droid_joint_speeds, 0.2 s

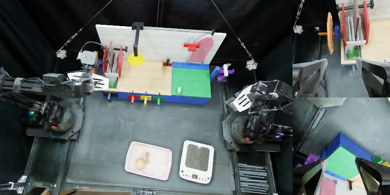R joints -24 -49 36 -6 90 -153, 85 -334 259, 20 15 -97, -63 78 -1, 49. L joints -2 -25 23 40 97 -85, 126 264 296, 64 7 -76, -3 -99 -12, 49. Camera -230 26 990, 38 1 -93, 6 -100 1

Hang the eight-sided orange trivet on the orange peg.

[0.00, 0.00, 0.00, 0.00, 0.00, 0.00, 0.18, -0.01, 0.01, -0.01, 0.00, 0.01, -0.01, 0.18]
